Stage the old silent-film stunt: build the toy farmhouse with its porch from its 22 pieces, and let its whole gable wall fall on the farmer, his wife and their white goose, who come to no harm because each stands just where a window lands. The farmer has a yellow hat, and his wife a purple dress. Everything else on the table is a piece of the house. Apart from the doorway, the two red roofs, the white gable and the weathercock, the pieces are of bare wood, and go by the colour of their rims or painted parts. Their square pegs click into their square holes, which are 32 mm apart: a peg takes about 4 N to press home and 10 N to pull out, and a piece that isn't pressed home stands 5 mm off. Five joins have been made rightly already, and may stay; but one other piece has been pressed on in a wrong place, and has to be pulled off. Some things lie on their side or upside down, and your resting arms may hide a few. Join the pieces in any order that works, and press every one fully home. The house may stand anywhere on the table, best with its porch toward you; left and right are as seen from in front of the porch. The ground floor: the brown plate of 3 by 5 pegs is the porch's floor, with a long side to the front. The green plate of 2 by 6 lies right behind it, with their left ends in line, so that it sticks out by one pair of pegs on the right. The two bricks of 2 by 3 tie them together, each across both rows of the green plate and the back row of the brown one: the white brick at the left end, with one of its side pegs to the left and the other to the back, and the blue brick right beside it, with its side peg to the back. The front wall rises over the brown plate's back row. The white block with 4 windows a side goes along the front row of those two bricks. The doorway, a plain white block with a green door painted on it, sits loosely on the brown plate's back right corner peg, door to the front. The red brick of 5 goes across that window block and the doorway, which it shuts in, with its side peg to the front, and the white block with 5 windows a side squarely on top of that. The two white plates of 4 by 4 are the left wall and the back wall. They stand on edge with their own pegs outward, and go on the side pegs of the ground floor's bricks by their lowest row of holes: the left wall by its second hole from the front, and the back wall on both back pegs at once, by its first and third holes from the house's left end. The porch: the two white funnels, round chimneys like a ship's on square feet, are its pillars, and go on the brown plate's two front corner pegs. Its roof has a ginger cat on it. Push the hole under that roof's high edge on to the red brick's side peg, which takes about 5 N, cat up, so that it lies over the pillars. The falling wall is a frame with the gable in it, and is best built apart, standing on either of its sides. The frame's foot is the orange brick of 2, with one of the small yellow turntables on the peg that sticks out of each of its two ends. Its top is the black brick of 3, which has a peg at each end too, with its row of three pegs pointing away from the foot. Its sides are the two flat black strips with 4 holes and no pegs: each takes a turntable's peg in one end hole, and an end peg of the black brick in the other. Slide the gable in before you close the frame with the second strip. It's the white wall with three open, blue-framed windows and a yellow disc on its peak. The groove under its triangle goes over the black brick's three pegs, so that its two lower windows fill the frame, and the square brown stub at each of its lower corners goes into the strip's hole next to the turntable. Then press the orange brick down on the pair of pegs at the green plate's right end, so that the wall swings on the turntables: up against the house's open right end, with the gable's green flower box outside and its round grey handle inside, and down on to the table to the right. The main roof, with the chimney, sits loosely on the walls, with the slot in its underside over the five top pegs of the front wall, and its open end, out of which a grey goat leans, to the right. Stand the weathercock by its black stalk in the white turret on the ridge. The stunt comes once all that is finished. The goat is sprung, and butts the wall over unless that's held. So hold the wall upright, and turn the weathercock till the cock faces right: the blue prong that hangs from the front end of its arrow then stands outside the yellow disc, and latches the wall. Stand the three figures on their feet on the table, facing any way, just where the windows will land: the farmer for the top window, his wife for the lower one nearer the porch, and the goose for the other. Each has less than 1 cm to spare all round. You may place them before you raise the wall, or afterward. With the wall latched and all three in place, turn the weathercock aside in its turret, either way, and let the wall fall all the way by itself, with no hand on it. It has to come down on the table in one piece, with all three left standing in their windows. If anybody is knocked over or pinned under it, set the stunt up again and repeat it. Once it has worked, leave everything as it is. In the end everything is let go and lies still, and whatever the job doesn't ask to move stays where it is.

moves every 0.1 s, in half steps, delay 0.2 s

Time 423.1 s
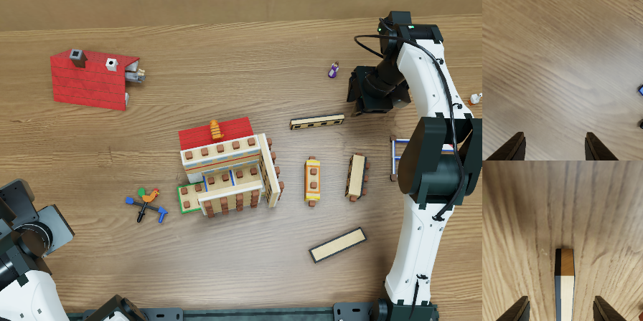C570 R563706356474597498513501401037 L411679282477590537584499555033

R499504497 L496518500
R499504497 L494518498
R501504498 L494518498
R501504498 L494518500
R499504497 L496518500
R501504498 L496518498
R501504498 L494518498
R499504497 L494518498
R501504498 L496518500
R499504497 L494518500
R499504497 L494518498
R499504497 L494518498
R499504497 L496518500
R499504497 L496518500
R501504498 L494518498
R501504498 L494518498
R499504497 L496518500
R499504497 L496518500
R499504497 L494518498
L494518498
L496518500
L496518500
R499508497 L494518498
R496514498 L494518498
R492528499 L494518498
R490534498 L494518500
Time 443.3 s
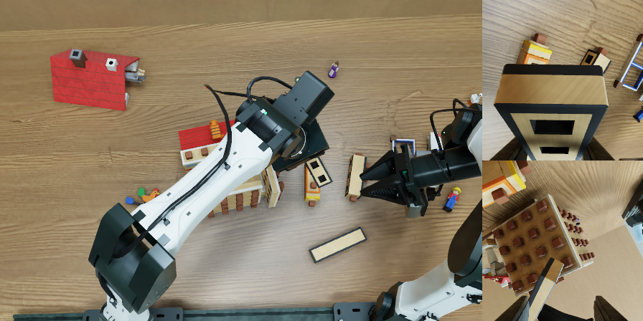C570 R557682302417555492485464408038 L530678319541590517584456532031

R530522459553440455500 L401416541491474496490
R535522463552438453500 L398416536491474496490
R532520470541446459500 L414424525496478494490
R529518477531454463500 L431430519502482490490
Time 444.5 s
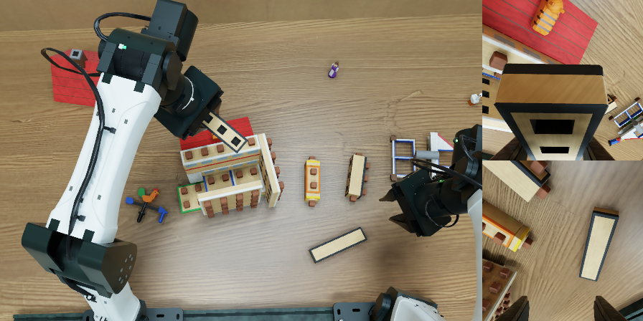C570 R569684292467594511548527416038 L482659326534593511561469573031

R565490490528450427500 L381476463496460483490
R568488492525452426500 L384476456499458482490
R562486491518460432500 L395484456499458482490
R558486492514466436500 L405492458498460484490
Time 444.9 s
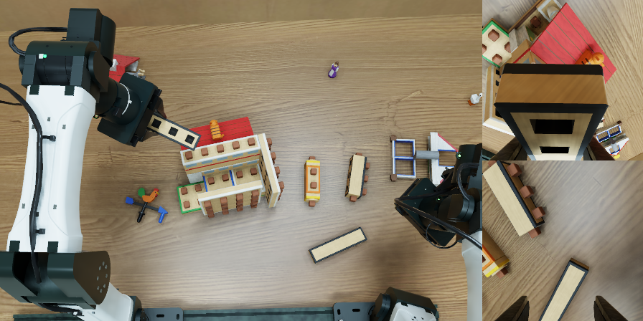C570 R577682291493595529574525437038 L460659323537592513539472588031

R546492493506474450500 L420524484492468484490
R535496493501480461500 L431554510487476484490
R524510499490488476500 L451580534485486485490
R517522501486496488500 L463600552482492486490
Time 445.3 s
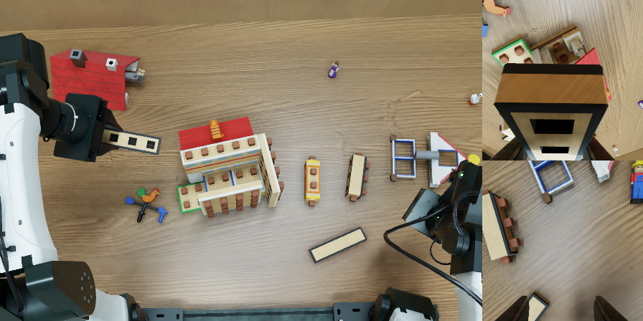C570 R584678291513590542587510451038 L443661318540590517515475596031

R512518503487498490500 L474610552481496488490
R510516502490498494500 L475610548483498489490
R508510501492498492500 L479612541485498489490
R508510501492498492500 L481616535485498489490
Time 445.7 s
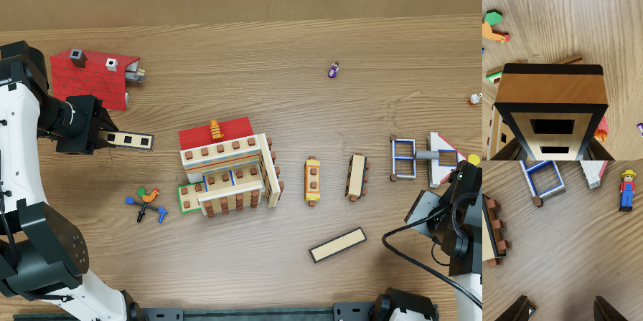C570 R585679290517590541588505453038 L438679325545589508510486599031

R508508501492498492500 L485616526485498489490
R508508501493498495500 L485616520484498491490
R507508503493498495500 L488602512488496493490
R506508502493498495500 L488588508492496494490
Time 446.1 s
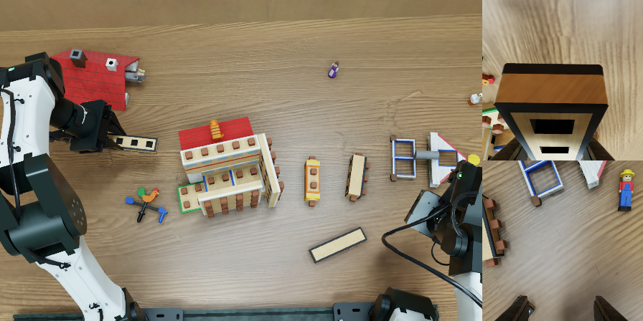C570 R586679290517590541588505453038 L435699331548588499510496599031

R506508502493498495500 L490562502495496496490
R507508503493498495500 L491546501
R507508503493498495500 L493528501
R506508500493498495500 L493518501
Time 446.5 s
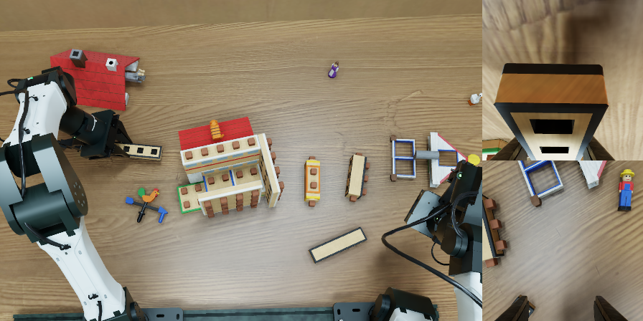C570 R586679290517590541588504453038 L435714333550586494510501600031

R506508500493498495500 L491510501
R506508502493498495500 L491508501
R506508502493498495500 L491508501
R506508502493498495500 L493508501
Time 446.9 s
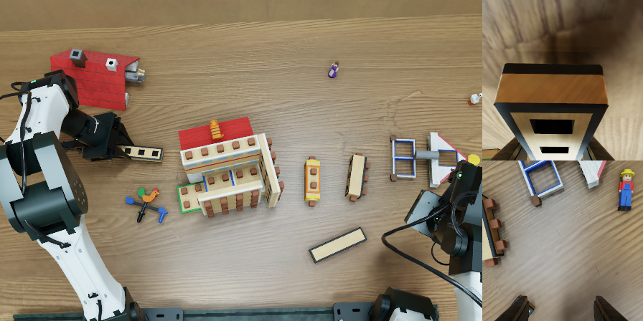C570 R586679290517590541588504453038 L435716333550586494510501600031

R506508502493498495500 L491506501
R506508502494498493500 L493506501
R506506502496498494500 L493506501
R506504500 L491506501
R504502500 L491506501
R504502500 L491506501
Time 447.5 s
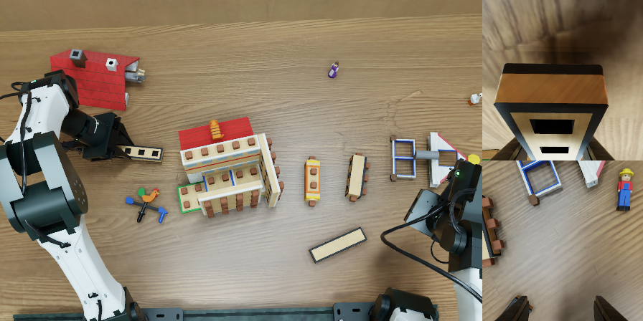C570 R586680291518590539588503453038 L435716333550586494510501600031

R504502500 L493506501
R504502500 L493506501
R504502500 L493506501
R504502500 L495504502
R503502499 L496504500
L496502500
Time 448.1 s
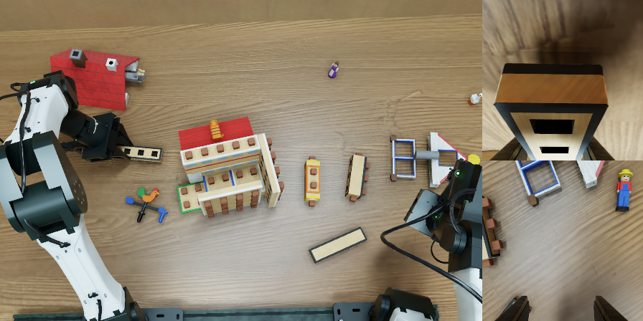C570 R586680291519590539588502453038 L435716332550586494509501600031

L496502500
L495502502
L495502502
L495502502
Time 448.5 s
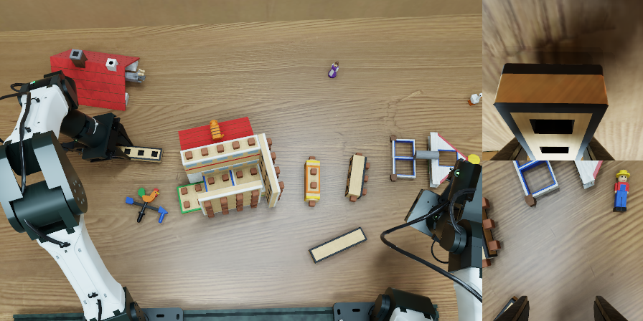C570 R587680290519590539588501453038 L434716332550586494509501600031

L495502502
L495502502
hold
hold
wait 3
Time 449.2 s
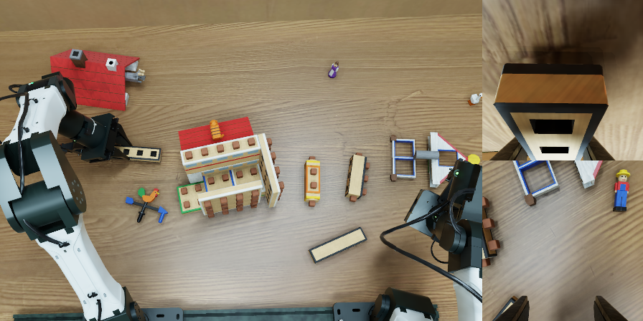C570 R586680290519590539588501453038 L434717332551586495508501600031

L500504500
L500510500
L501514498
L502516494
L502512494
L502508494
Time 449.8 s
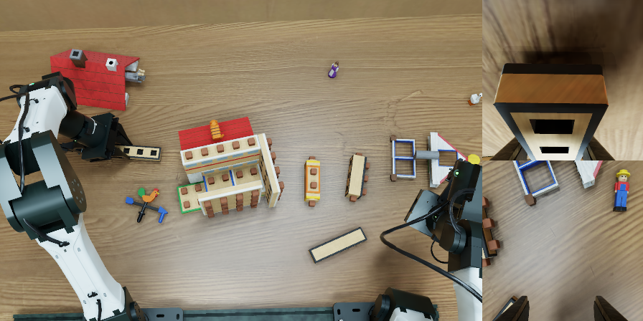C570 R586680290519590539588501453038 L434718333551586496508500600031

L502504494
L502502494
L500502494
L502502496
L502502496
L502502496
L502502496
L502502496
L502502496
L502502496
L502502496
L502502496
L502502496
L502502496
L502502496
L502502496
L502502496
L500502496
L502502496500500500516
L502502496500500500516
L502500496498500499514
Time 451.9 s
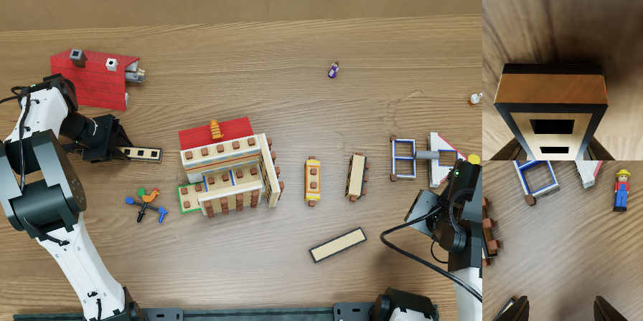C570 R586680290519590539588501453038 L434719333551586496508500600031

L498494506
L496494509
L496494509
L496494509
L496494509
L496494509
L496494509
L496494509
L496494509
L496494509
L496494509
L498496506
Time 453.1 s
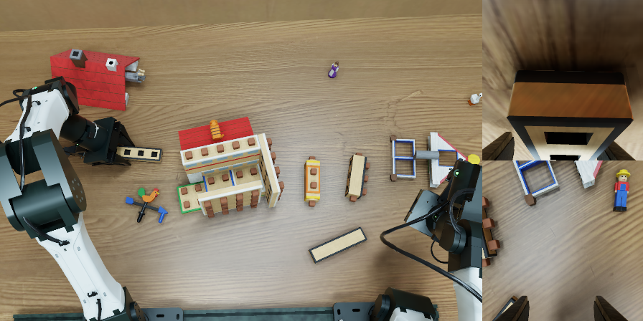C570 R586680290519590539588501453038 L434720332551586495508501600046

hold
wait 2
R496488514504498500500 L492484508504500502500
R491474527509496499500 L486470518
R476482542506490502500 L472442516510502508500
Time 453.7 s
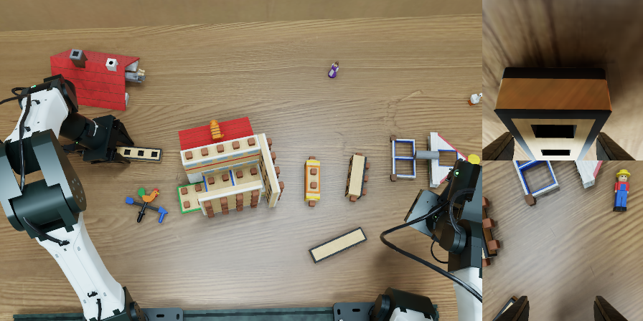C570 R586680291519590539589501453038 L434719333551586496508500600046

R462488554505488504500 L463424511514502514500
R443502565500486506506 L454414491516508518500
R429510570499484508506 L446396484523512523500
R416516571497484507506 L442390463533522529500
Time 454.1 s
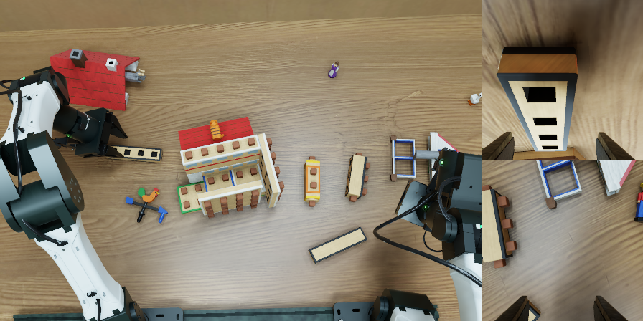C570 R581681296514591539593501462040 L431713334550586497508499600046

R408520564497484507500 L444398442538530533500
R401522556500486506500 L449406414539540542500
R399524549498486506500 L450412403540546549500
R399528540498488504505 L453418396540550556500
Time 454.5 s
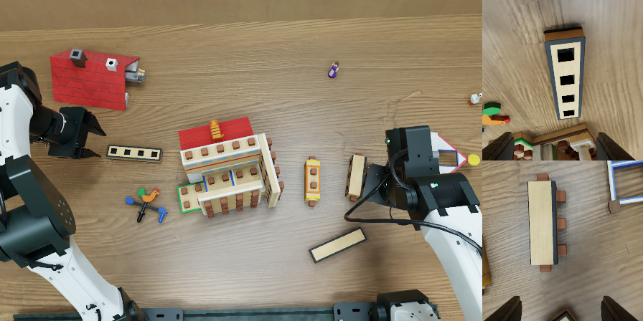C570 R566689306506594533597502478047 L423698328541591507517485597046

R398532536498490504505 L454424387537552561500
R410532528498492504500 L460438379531554567500
R421530523498494504500 L463452376526554572500
R450534510497498501500 L468468374519554575500
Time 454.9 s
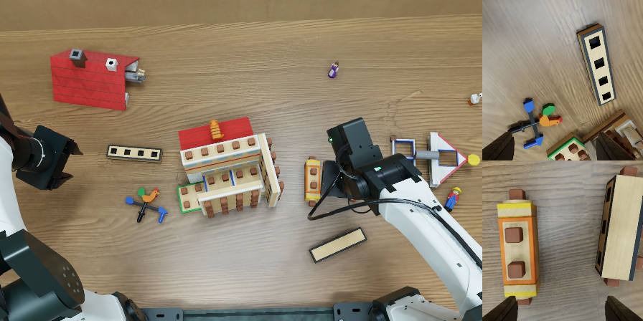C570 R548698310501596529600502491051 L416685312521595522543471586046

R471540497494502498500 L473480374511550576500
R488530497 L477492389505544571500
R499524497496506498500 L480500403499538565500
R504510502 L484506428494530550500
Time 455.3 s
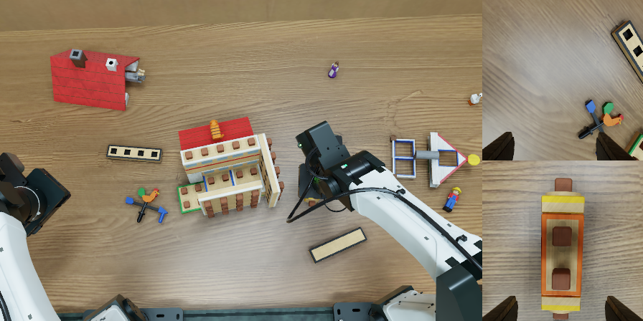C570 R539705311500597526600501496051 L412678293494594535570480568046

R504504502 L487510447493522538500
R504502502 L492518473492514518500
R504502502 L498526488491510505500
R504504502 L500522496493506501500
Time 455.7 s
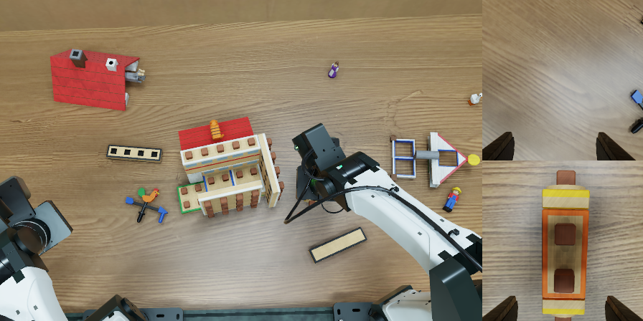C570 R539706311500597525600501496051 L411678283478590538582496557046

R504502502 L500518496
R504502502 L499510493
R504504500 L499510493
R504502500 L499510493
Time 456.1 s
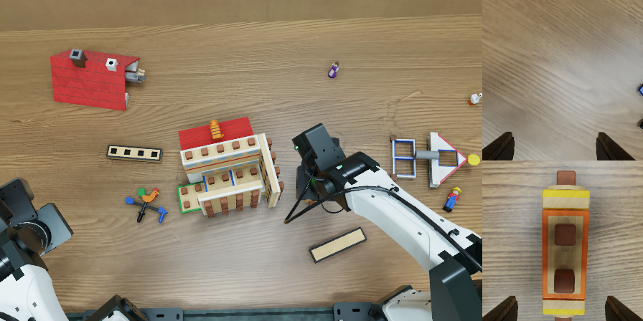C570 R539706311500597525600501495051 L411680283479591536584498554046

R504502500 L500510494
R504502502 L500510494
R504502502 L500510494
R504502502 L500510494
R504502502 L500510494
R504502502 L500506494
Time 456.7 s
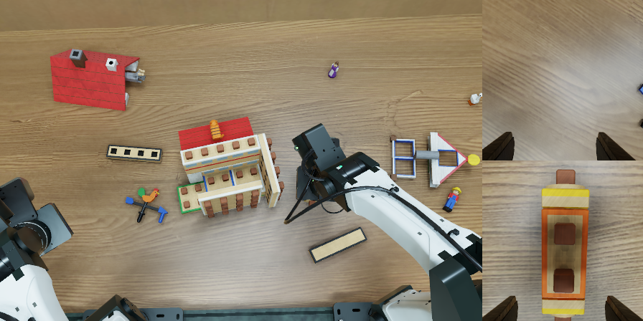C570 R539707310500597525600501495051 L411680283479591536584498553046

R504502502
R504502502 L497498497
hold
hold
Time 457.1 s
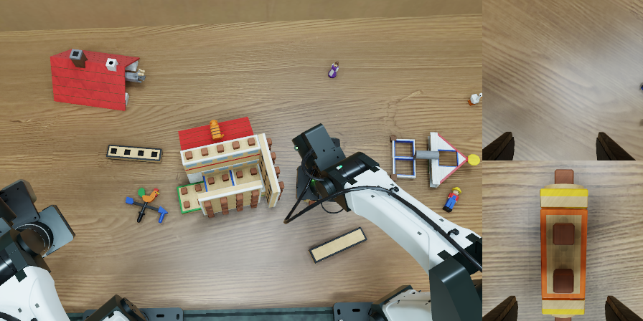C570 R539707310500597525600501494051 L411681282479591536584499554046

hold
R505506504501498498500
R510512508
R506526507498496499500
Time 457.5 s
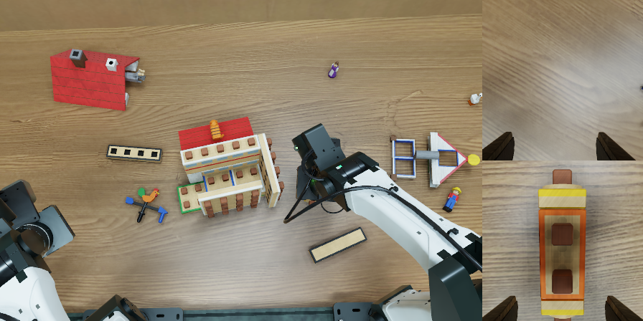C570 R539707311501597525600501493051 L411681282478591536584499554046

R502534505497496503500
R497530501495494502500
R498526499495494502500
R495522502497494503500
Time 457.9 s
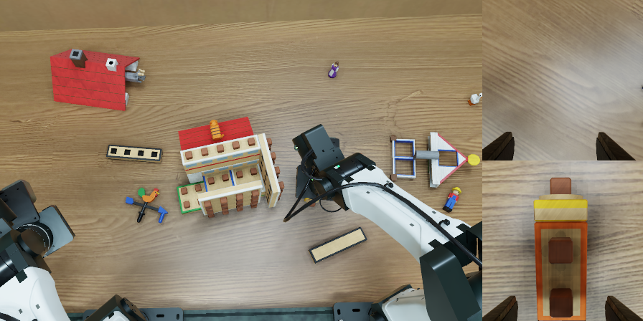C570 R540710312501596526600501493051 L411681282478591536584499554046

R497520501497496503500
R498520499497496503500
R497516501497496503500
R498516499497496503500
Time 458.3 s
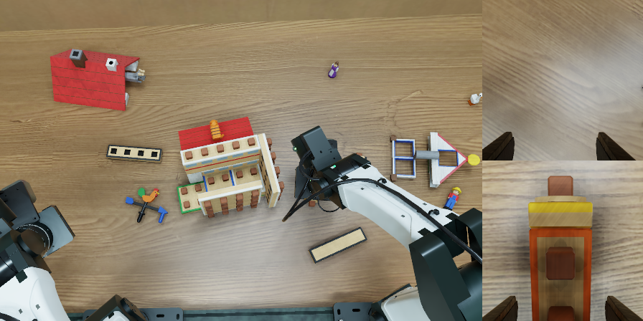C570 R540715313501597526600501493051 L411681282478591536584499554046

R497518501497494503500
R498512499497494503500
R499506497497496501500
R497500497500498500500
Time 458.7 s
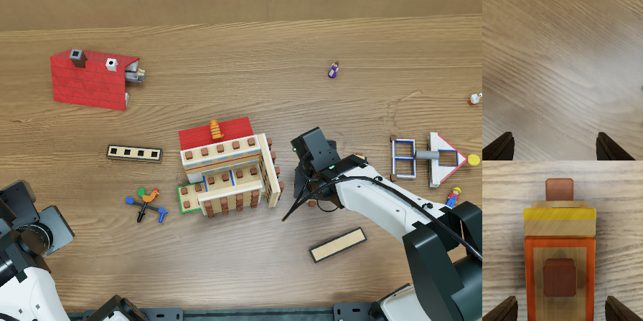C570 R540717314501597526600501493051 L411681282478591536584499554046

R496500498
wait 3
R498500499500498500460
R498500499500498500460
R498500499500500500470
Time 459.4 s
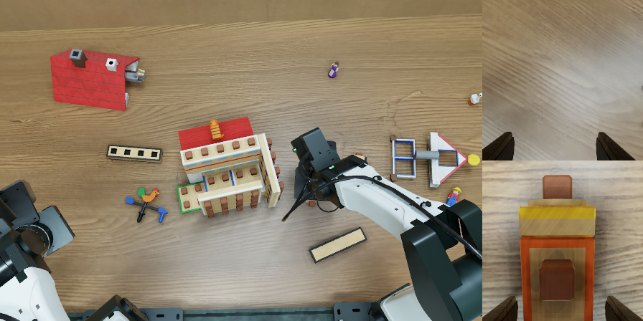C570 R540718314501597525600501493041 L411681282478591536584499554046

R498500499500498500470
R498500499500500500470
hold
hold
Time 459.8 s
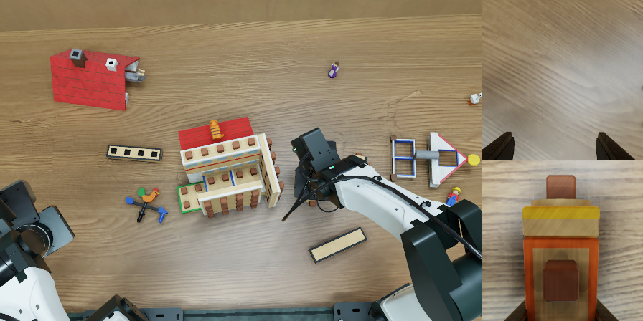C570 R540718314501597525600501493031 L411681282478591536584499554046

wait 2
R487468510506498507490 L511486511504500495500
R474438520510496513490 L519472521506500490500
R475412518512492512490 L542470535508500475500
R473390519516486513490 L561468547511500463500
R475368507519480512490 L589470557511500444500
R479358493517476511490 L608466563510500430500
R481348477520470510490 L623456564507498421500
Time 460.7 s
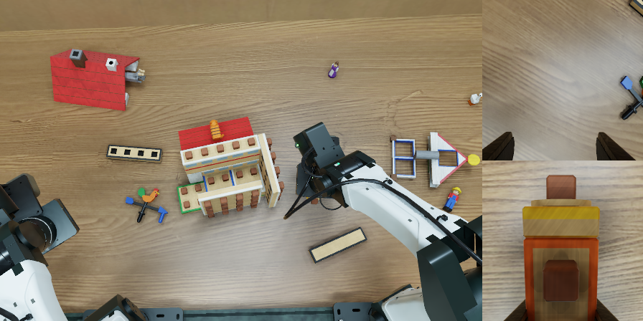C570 R540709313500596526600502494031 L416679285488593536584490553046

R485344470521466511490 L632450562502496416500
R493348456523464512490 L637442555495492413500
R498354447524464510490 L640436550487492412505
R495370444525460508490 L637430540480490414506
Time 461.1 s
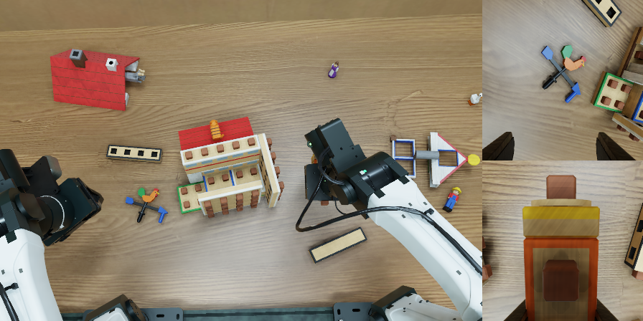C570 R540689307496595531600503506031 L434675293522591534576462553046

R492384447527454509490 L635424535474490413500
R480424455528446505490 L629418528466488416500
R471456462529438503490 L626416525460488418500
R452478474535428499490 L615422520461490427500
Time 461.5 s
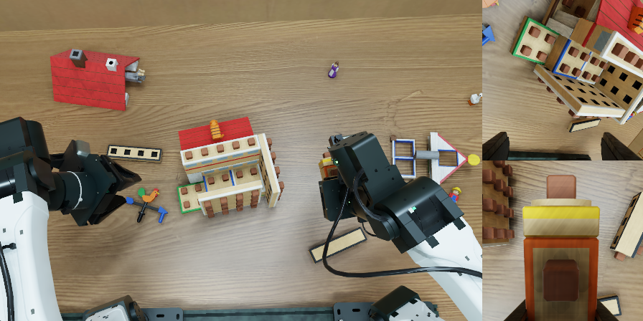C570 R542671298487591539597503523031 L453668298556579524554443562051

R443492481538422497490 L606430516462492436500
R434492481544420494490 L587452510465492449500
R436490477546418493490 L571472506466494457500
R434486477549420492490 L551474497480494470500
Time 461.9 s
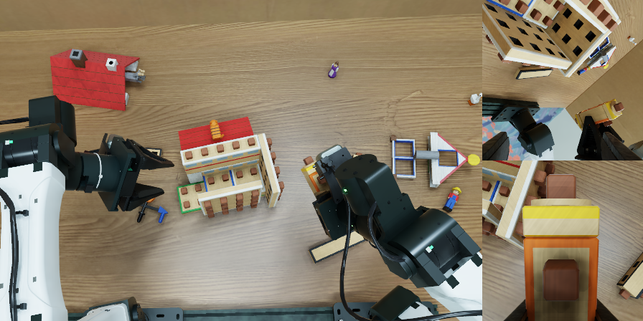C570 R534668296472581551585496553031 L469660300577562513534442574051

R434484477551424491490 L538474492491496479500
R418496488547428487490 L520486498493496486500
R409508501541434485490 L509494504492498488500
R414502509533448488490 L508500506491500490500
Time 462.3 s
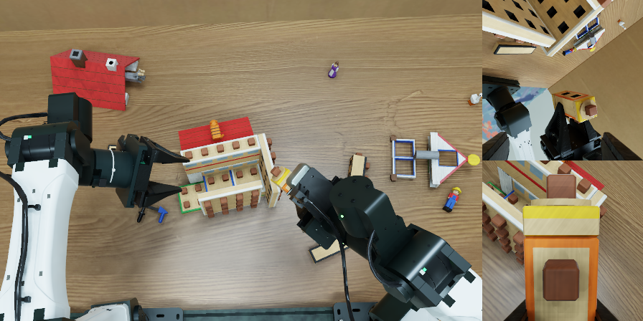C570 R525667295455569557563480575031 L475658301583555510527445579051

R426494510528460490490 L509500504491500490500
R433482509526466496490 L510496502493502491500
R432462513527470503490 L511494500495500491500
R424468516527470503490 L511496500495502491500
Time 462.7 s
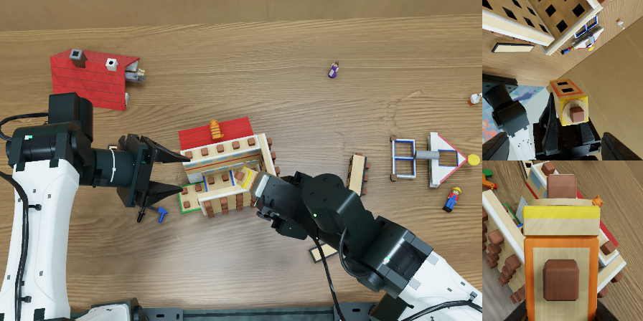C570 R510667299443560556539460583031 L475658301584554510525445580051

R414470518527468503490 L511494500495502491500
R426470512523472501490 L511494500495500491500
R441468506521476502490 L511494500495500491500
R470480500513486501490 L511494500495500491500
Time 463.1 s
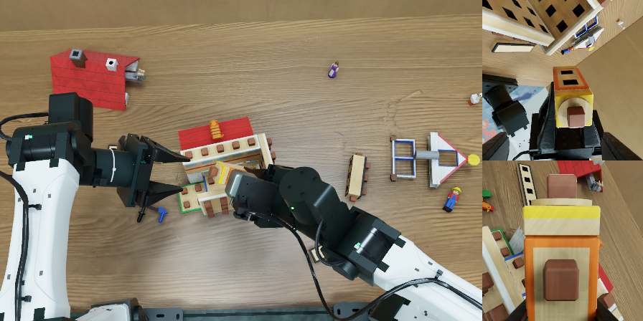C570 R499668303437554556530450582031 L475658301584554510525445580051

R490496498504494500490 L511494500495500491500
R495496496 L511494500495500491500
R495492496 L511494500493500491500
R496492494 L509494499495500491500
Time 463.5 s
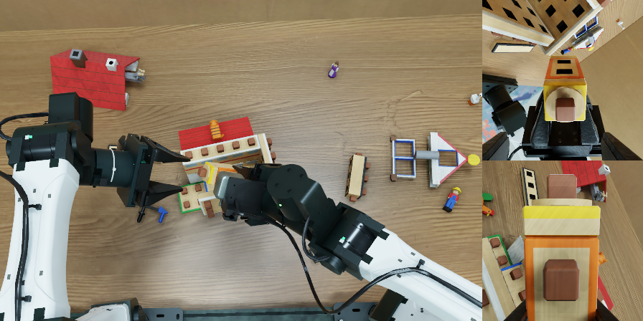C570 R495669304435553555525447581031 L475658301584554510525445580051

R496492494 L508496501495500491500
R494492493 L506498500494500493500
R494492493 L506498500494500493500
R496492494 L506498500494500493500
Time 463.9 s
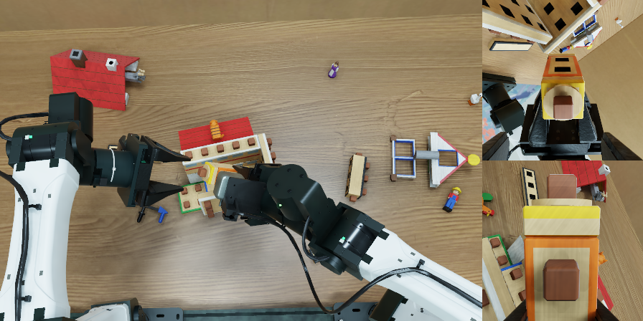C570 R495669304435553555525447581032 L476658301584553510525445580051

R496494494 L506498500494500493500
R494492493 L506498500494502493500
R494492493 L506498500494502493500
R496492494 L508498501496502494500
R496492494 L508496501498502495500
R494492493 L506496500498502495500
R494492493 L507496499496500494500
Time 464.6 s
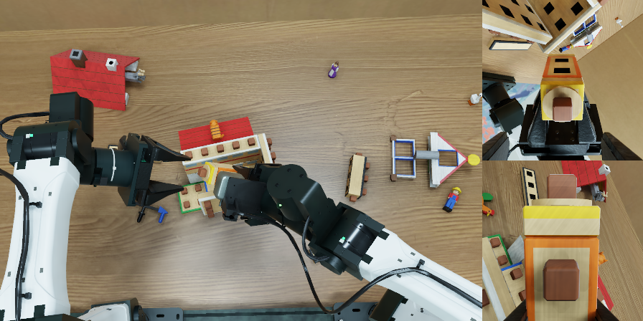C570 R495669304435553555525447581032 L476658301585552510524446580051

R495492496 L507496499496500494500
R495492496 L507496499496500494500
R494492493 L506496500496500494500
R494492493 L507496499496500494500
R496492494 L507496499496500494500
R496492494 L507496499496500494500
R496492494 L506494500498500495500
R494492493 L506494500498500495500
R495492496 L504496500
R495492496 L504496500
R495492496 L504496500
R495492496 L513500499495502496500
R495492496 L522504498492504494500
R495492496 L536504498496506494500
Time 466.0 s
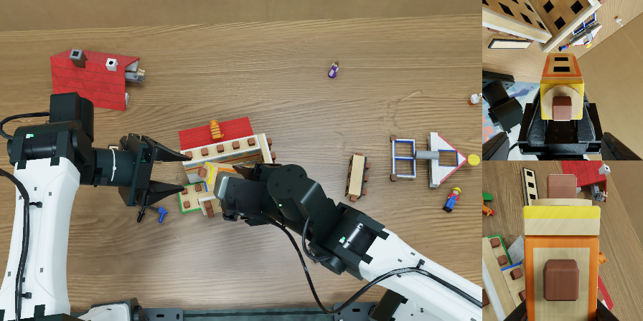C570 R495669304435553555525447581032 L476658301585552510524446581051

R495492496 L543502496500506494500
R497494497 L543508496499502497500
R497494497 L535508493
R497494497 L528508490494498500500
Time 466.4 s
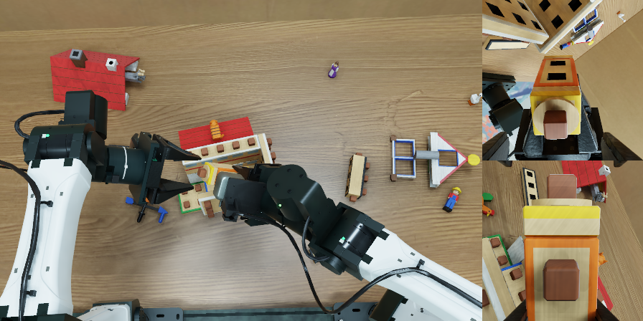C570 R495669304435553555525446581032 L481660302586551508526443578051

R497494497 L518508492493496501500
R497494497 L518506494495498502500
R497494497 L518504494
R497494497 L513502495
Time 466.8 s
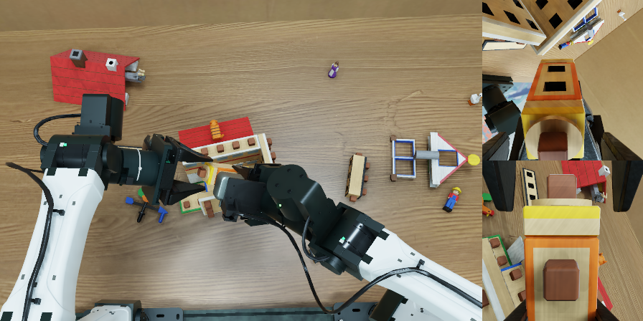C570 R495669304435553555525446581032 L485662302586550508525444579051

R497494497 L505506498494498500500
R497494497 L501508503
R499494497 L500510506494500498500
R499494497 L500508504495500496500
